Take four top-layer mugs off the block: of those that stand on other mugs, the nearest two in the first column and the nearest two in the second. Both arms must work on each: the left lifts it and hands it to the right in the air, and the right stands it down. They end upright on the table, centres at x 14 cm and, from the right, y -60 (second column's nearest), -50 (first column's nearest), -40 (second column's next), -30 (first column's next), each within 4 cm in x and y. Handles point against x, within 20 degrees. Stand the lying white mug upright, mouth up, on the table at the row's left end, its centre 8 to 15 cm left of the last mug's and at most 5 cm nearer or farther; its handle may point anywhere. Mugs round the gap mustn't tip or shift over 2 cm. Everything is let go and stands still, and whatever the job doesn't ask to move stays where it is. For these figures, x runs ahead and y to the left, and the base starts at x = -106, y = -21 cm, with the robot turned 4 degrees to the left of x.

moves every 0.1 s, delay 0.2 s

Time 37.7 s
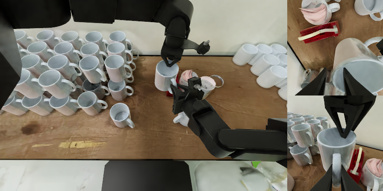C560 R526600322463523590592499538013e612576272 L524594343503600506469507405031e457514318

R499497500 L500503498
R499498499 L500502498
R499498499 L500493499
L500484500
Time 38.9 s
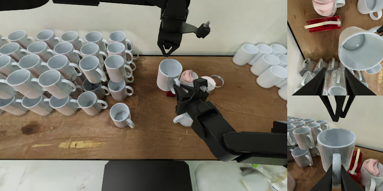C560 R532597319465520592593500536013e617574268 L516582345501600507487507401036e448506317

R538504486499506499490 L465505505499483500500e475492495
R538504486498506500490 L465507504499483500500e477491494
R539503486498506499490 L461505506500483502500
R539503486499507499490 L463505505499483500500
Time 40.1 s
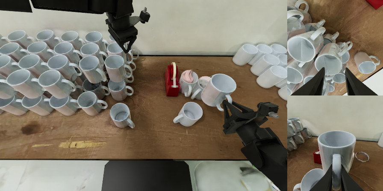C560 R572599303486520597599502514013e639553240 L477587355497600506561507421036e421505311

R539506488498505497490 L467514504499483500500
R541508491499504496490 L468518503498485500500
R544512494499504496490 L473518501498488500500
R545516495498504495490 L477515502498490500500
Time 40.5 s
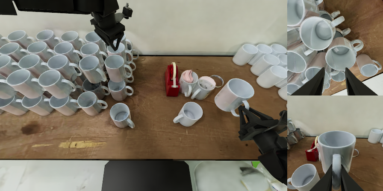C560 R582598299490520598600504509013e643544236 L467588358496600507575508434036e416506309

R546517496498504495490 L486510500498494500500
R545518497499504495490 L492508499499497500500
R547518498499504494490 L494506498
R547518497498504495490 L494506497
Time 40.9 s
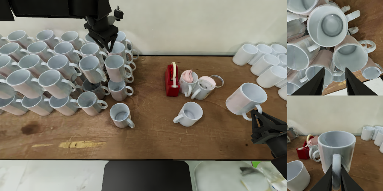C560 R596603297494519598600505506013e645535235 L462591359495600506581507442036e414508308

R548516497499504495490 L494506497
R549516497499504495490 L495506497
R549517497498504495490 L496505497
R550516496498504494490 L498503498
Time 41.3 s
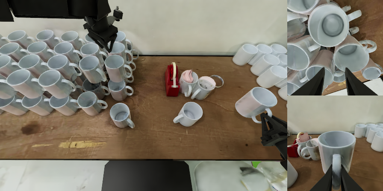C560 R608609296497520598600505502013e645532235 L461592359495600505581507442036e413508308

R550515495499504494490 L499502499
R550516494498504495490
R550517493498504495490
R550516493498504495490
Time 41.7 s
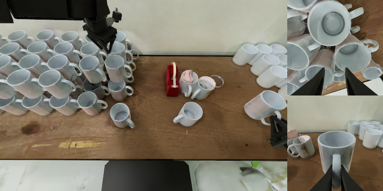C560 R620614296499519598600505500013e645532235 L460593359495600505582507443036e413508307

R549517493497504495490
R545515493498504495490
R536511493498504495490
R530511494498504497490
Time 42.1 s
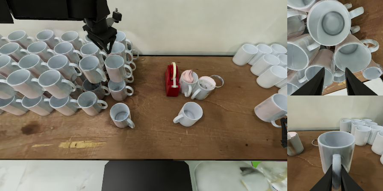C560 R636619295502520598600502498013e645532235 L460593358495600505582506443036e413509307

R527509494499503498490
R528509494499503496490
R526506494498503496490
R522504495498502497490
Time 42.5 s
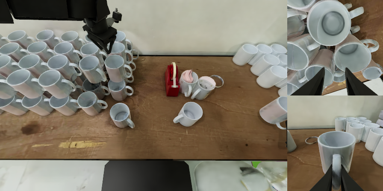C560 R641622294504520598600502496013e645534235 L460593358495600505582506443036e413509307

R520504495499502498490
R521504495499502497490
R520504495499503497490
R520503496499503497490
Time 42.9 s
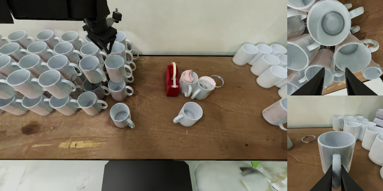C560 R645623294504521598600502495013e645535235 L460593358495600505582506443036e413509307

R518503496499502497490
R516501497499502497490
R514500497499502497490
R512499498
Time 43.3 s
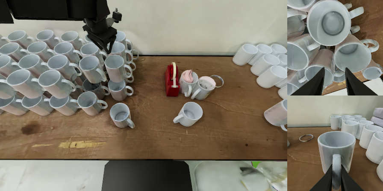C560 R647625293505521598600502494013e644536234 L460593358495600505582506443036e413509307

R512500498
R512499498
R512499498
R509500498
R505501498
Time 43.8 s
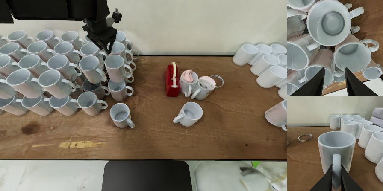C560 R649625293506521597600501493013e644537234 L460593358495600505582506443036e413509307

R503501498
R501501498
hold
hold
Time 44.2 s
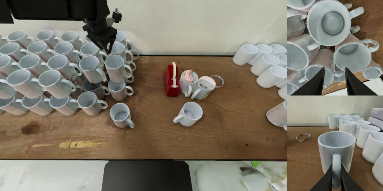C560 R650625293507521597600500493013e644537234 L460593358495600505582506443036e413509308

R501504500 L499506500
R503508499501500501490 L498511501
R506511499502500500490 L496516500
R505515498503501500490 L496517502
R504514500503500500490 L498516502
R505513502503500499490 L498516503
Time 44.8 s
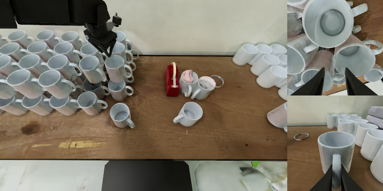C560 R652628292508520598600501491013e644540234 L460597358496600504582505443036e413511308

R506509504503500499490 L500515502
R505507504 L502515502
R502505504 L503514502e503515502
R502504503 L502513502e502515502
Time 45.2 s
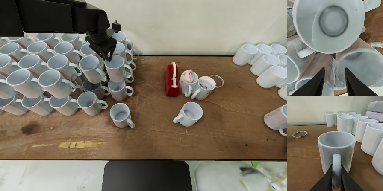C560 R653634291508517598600503491013e642547233 L459604358496600504583505444036e413515308

R499502503 L504510502500500499488
R497502503 L503505504501500500488
R497502503500500500540 L504500506502500500471
R497501503500500500540 L503499504501501500478
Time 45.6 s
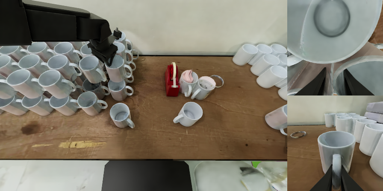C560 R654634291509517598600501491013e642548233 L458610357495600503583506444023e414520309

R496501503501499501538 L502498504501501500491
R496502502501499501518 L502498504501500500493
R498503501500500500506 L502498504501500500493
L503498504501501500493
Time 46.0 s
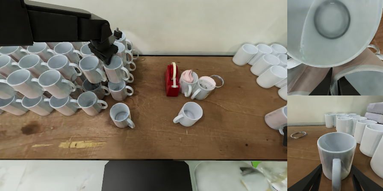C560 R653634292508516598600502491056e642549233 L458610358495600503583506444008e414520309

L502498503
L502498502
L502498502
L502498501
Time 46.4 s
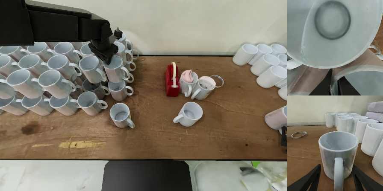C560 R653634292508516598600502491057e642548233 L459610358495600503582506444008e415520309

R501491496 L502498501
R500483492 L501498501
R496476487 L502494499
R498472482 L503491498
R490474485 L505487495
R483478488498498501500 L508482495501502500493
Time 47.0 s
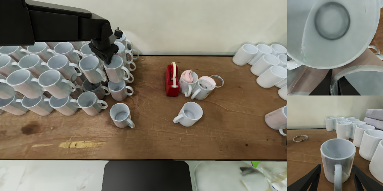C560 R654625290509514599600501491057e643541233 L459610358495600503582506444008e415520309

R472486493498496503500 L516480496501506499493
R467492495497496503500 L521482495501509499493
R463494499497496502500 L528486494501511499493
R460494500497496502500 L535488492501514500493
